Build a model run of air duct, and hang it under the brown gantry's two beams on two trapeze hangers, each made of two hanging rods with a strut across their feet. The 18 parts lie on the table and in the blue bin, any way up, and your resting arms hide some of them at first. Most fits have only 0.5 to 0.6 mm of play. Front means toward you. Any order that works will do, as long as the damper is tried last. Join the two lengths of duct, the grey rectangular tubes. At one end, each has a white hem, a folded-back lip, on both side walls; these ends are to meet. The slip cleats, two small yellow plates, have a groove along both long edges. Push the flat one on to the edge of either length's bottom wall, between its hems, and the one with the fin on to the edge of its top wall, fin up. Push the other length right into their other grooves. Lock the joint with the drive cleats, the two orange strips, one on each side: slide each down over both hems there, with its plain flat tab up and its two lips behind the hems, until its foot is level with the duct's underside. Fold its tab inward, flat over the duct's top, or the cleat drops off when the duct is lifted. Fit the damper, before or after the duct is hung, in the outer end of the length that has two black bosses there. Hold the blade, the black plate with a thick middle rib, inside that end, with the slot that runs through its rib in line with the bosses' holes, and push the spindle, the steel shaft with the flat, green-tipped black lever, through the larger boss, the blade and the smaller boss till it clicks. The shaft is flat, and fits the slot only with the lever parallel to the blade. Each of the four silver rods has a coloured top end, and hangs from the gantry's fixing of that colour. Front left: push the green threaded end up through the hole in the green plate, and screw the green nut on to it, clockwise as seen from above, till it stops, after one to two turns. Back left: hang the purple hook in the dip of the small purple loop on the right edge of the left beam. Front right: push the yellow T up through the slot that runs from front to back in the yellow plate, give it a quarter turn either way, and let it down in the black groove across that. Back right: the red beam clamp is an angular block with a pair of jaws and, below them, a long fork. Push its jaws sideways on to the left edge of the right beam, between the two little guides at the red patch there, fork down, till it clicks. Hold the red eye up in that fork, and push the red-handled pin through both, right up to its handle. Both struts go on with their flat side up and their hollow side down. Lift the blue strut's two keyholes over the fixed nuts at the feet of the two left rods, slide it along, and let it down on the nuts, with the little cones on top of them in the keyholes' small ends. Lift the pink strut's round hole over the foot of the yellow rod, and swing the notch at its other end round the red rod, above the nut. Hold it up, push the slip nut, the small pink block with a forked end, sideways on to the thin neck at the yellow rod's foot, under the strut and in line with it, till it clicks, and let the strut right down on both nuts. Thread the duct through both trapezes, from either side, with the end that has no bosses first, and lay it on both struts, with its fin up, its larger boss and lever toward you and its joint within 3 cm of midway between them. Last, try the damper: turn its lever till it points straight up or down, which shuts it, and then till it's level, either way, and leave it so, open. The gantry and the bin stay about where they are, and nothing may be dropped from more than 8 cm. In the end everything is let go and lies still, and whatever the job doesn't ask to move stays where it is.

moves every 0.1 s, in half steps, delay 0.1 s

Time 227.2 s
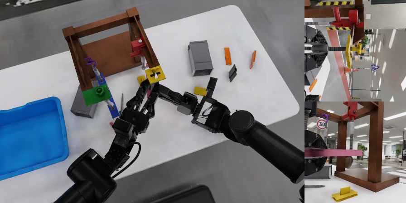C571 R494679325411500546502600504014e592630241 L499656320541497591591500459013e428625200

R498508499 L507520492
R498512499503500499490 L507520492
R501516498503500499490 L507520492
R503518499503500499490 L507520492
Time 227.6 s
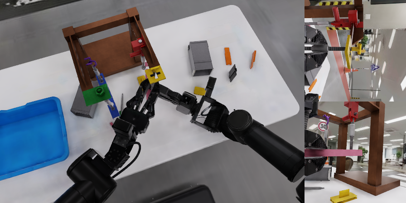C571 R493678325411497545500600507014e590630242 L499656320541497591591500459013e428625200

R504520499 L507520492
R505520497 L507520492
R508520496 L507520492
R508520496 L507520492
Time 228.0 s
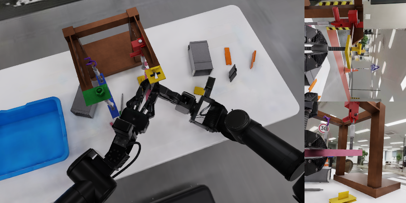C571 R493678325411495545498600508014e589630243 L499656320541497591591500459013e428625200

R508520496 L507520492
R508520496 L507520492
R506518496 L507520492
R505514497 L507516492
R505510497 L506514494
R505508497 L506512494
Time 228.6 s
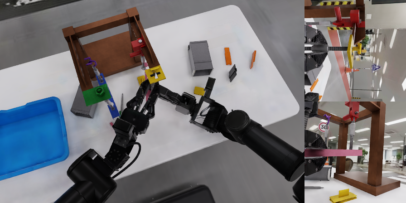C571 R493679325411496545499600508014e589630243 L499657320541498591591500459013e428625200

R504508499 L506512494
R502504501 L506510494
L506508494
L506506494
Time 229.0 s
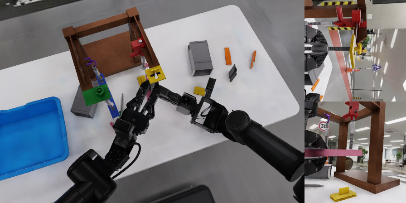C571 R493680325411497545500600508014e589630243 L499658320541499591591500459013e428625200

L506506494
R498496499503500499490 L506506496
R497492501504500499490 L506506496
R497488501506498500490 L506506496
R497484503 L506506496
R499482504 L506506496
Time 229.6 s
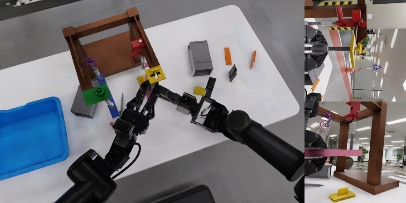C571 R493680325410497544502599510014e589630242 L499658320541499591591500459013e428625200

R497480503 L506506496
R497478503 L506506496
R497476503 L506506496
R496478501 L504508495
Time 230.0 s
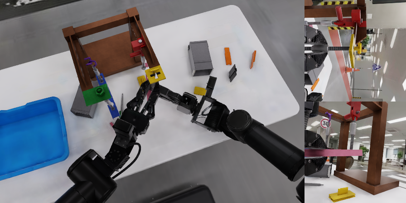C571 R494680325410499544503599510014e591630242 L499658320541499591591500459013e428625200

R496478499503500505490 L504508495
R494480498 L504510495
R493480496 L503510497
R493480496 L503510497
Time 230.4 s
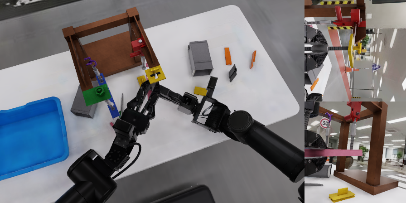C571 R494679325410499544504599511014e592630242 L499657320542498591591500458013e428625200

R492480498498500506490 L503510497
R491480501492500506490 L503510497
R488480504488498504490 L503510497
R488478504494498504490 L503510497
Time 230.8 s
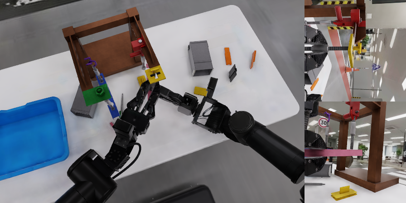C571 R494680324411501545504600505014e592630241 L499657320541498591591500459013e428625200

R490476505 L504510495
R491476503502500507490 L504510495
R491476503502500507490 L504510495
R491476503502500507490 L504510495
R491476503503500505490 L504510495
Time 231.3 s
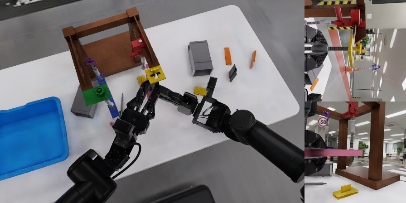C571 R494680324411502545504600503014e593630241 L499657320541498591591500459013e428625200

R492478504 L504512495
R493484502 L504516495
R497488503 L506518494
R497488503 L506520494
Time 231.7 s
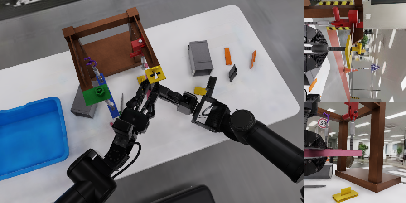C571 R493679324411501545503600504014e593630241 L499656320541497591591500459013e428625200

R497492503 L506520494
R497498501503500503490 L506522494
R497504501 L506522494495502503490
R497510501504500499490 L505524491495502503490
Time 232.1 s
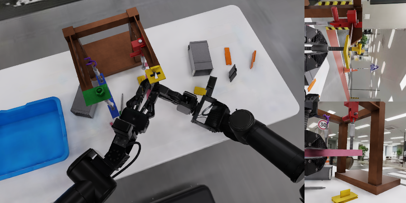C571 R493678325411499545501600505014e592630241 L499655320541497591591500459013e428625200

R500514500 L505524491495502503490
R502516501503500499490 L507524492495502503490
R503516499 L507524492495502503490
R503518499 L505524491495502503490
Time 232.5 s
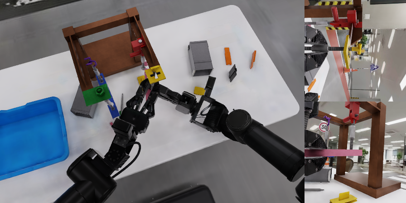C571 R492677325410496544499600508014e590630242 L499655320541497591591500459013e428625200

R505518497 L505524491495502503490
R505518497 L507524492495502503490
R505518497 L507524492495502503490
R505518497 L505524491495502503490
R505516497 L505524491495502503490
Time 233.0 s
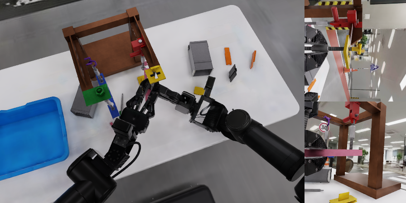C571 R492678325410496544499600508014e590630242 L499656320541497591591500459013e428625200

R505514497 L506522494495502503490
R505512497 L506522494
R504510499 L506520494
R503506499 L504516493
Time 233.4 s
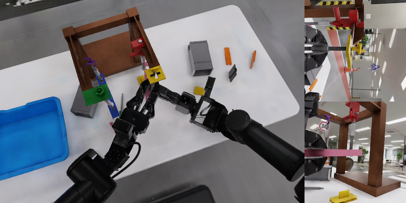C571 R492679325411497544500600508014e590630242 L499657320541498591591500459013e428625200

R503504499 L504516493
L506514494
L506514494
L504514493
R500500500504500499490 L504514493
R499496502508500501490 L504512493
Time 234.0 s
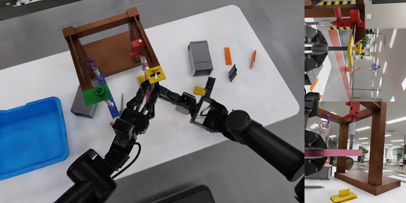C571 R493679325410497544501600509014e590630242 L499657320541498591591500459013e428625200

R499494502 L504512495
R499492502 L506512496
R499490502 L506512496
R499488502 L504512495
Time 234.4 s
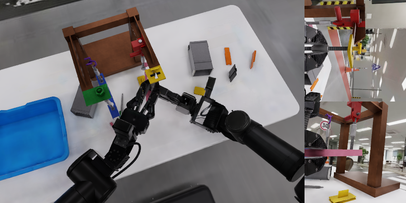C571 R493679325410496544501599511014e590630242 L499657320541498591591500459013e428625200

R498486499 L504512495
R499486497 L504512495
R497486497 L504512495
R497486497 L504512495
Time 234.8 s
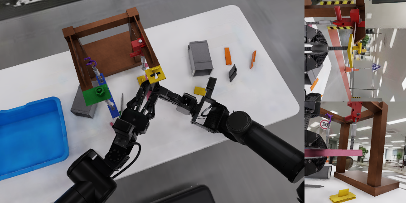C571 R493679324411497545502599511014e591630241 L499657320542498591591500458013e428625200

R495486496 L504512495
R494486498499500504490 L504512495
R496486501492500504490 L504512495
R496486505489500503490 L504512495
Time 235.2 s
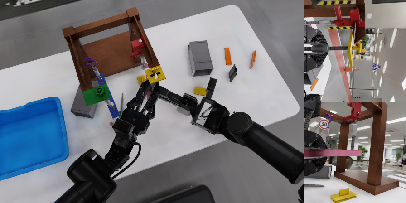C571 R494679324411498545503600508014e592630241 L499657320542498591591500458013e428625200

R496484505495498503490 L504512495
R494482504 L504512495
R494482504 L504512495
R494484504 L504514495
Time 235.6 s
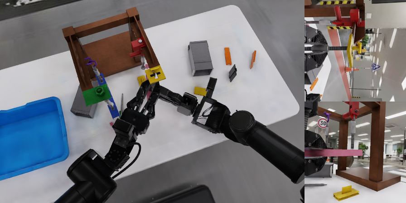C571 R494680324411501545503600504014e593630241 L499657320542498591591500458013e428625200

R494484504 L504514495
R494484504 L504514495
R495486503 L504514495
R497488503 L504516495
R497490503 L504518495
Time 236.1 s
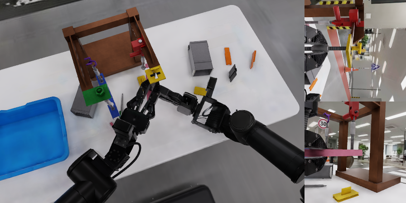C571 R494679324410500545503600504014e592630241 L499656320542497591591500458013e428625200

R497490501 L504518495
R497494501 L504520495
R497498501 L504520495
R498502499502500501490 L504522493
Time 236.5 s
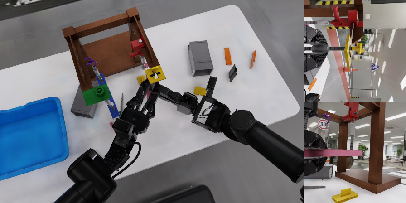C571 R494678324411500545502600505014e592630241 L499656320542497591591500458013e428625200

R498508499504500501490 L504522493
R498512499 L504522493
R500516500503500499490 L504522493
R503518499 L504522493
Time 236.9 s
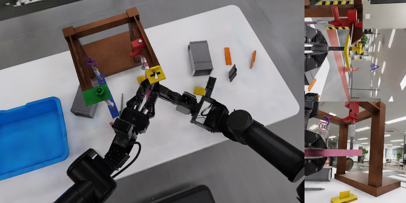C571 R493678325411496544500600507014e591630242 L499656320541497591591500459013e428625200

R503518497 L504522493
R505518497 L504522493
R505518497 L504522493
R505518497 L504522493
R505516497 L505520491
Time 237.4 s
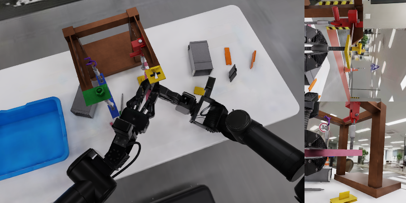C571 R493678325410496544499600508014e590630242 L499656320541497591591500459013e428625200

R505514497 L504520493
R505514497 L504520493
R505512497 L504518493
R504508499 L504516493
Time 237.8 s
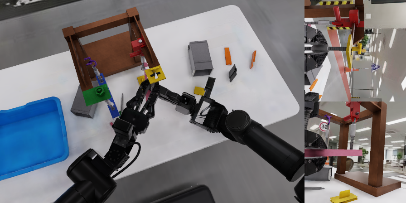C571 R493679325410496544500600508014e590630242 L499657320541498591591500458013e428625200

R503506499 L504514493
R503504499 L506514494
R503504499 L506512494
L504512495
